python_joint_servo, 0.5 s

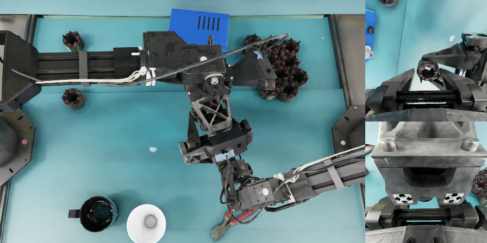R joints 20 28 24 99 -79 -39, 59 -41 94, 92 32 -24, 33 -94 1, 44. L joints 7 34 -25 0 80 -13, 62 -42 110, 0 -1 -100, -94 -34 0, 56. Camera -129 3 677, 28 0 -96, 0 -100 0
right.servo_j([0.352, 0.493, 0.414, 1.729, -1.386, -0.689])
right.gripper.move(0.044)
left.servo_j([0.124, 0.591, -0.432, -0.002, 1.404, -0.228])
left.gripper.move(0.056)

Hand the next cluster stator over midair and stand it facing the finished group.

right.servo_j([0.380, 0.536, 0.456, 1.737, -1.391, -0.601])
right.gripper.move(0.020)
left.servo_j([0.140, 0.504, -0.421, -0.001, 1.481, -0.210])
left.gripper.move(0.057)
